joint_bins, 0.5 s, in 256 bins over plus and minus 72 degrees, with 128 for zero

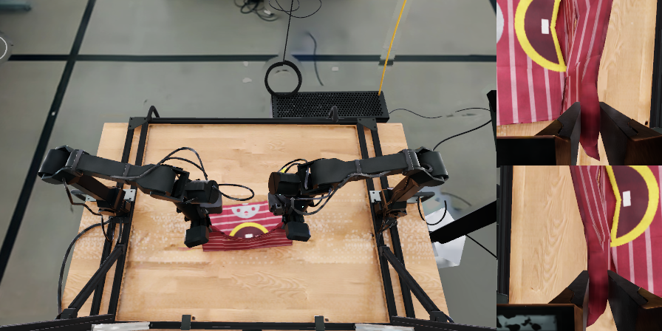R joints 4 96 80 -54 -21 8, -86 -94 173, -38 29 -88, 92 5 -38, 12. L joints -8 85 69 -49 16 -21, -97 129 177, -33 -36 -88, -92 -8 38, 12. Camera -285 10 1033, 41 0 -91, 1 -100 0

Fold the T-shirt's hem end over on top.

93 149 123 128 92 97 0 171 142 111 137 170 163 0
